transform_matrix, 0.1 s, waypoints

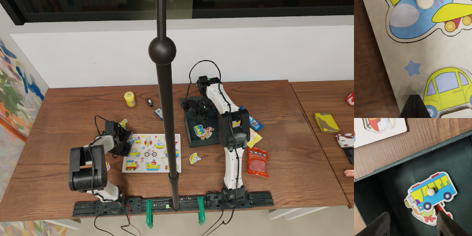R 377 -135 131, -8 22 -97, 95 -29 -15, 39. L 274 241 20, 25 -16 -95, -31 -95 8, 0. Camera -199 1 997, 56 -3 -82, -5 -100 0
right matrix: 0.312 0.946 -0.084 0.377 0.933 -0.288 0.217 -0.135 0.182 -0.146 -0.972 0.131; gripper: 0.039
left matrix: 0.914 -0.315 0.255 0.274 -0.280 -0.946 -0.162 0.241 0.292 0.077 -0.953 0.020; gripper: 0.000

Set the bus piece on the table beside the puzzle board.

right matrix: 0.341 0.939 -0.045 0.390 0.926 -0.328 0.187 -0.147 0.161 -0.105 -0.981 0.131; gripper: 0.041
left matrix: 0.926 -0.314 0.211 0.264 -0.283 -0.945 -0.162 0.241 0.251 0.090 -0.964 0.013
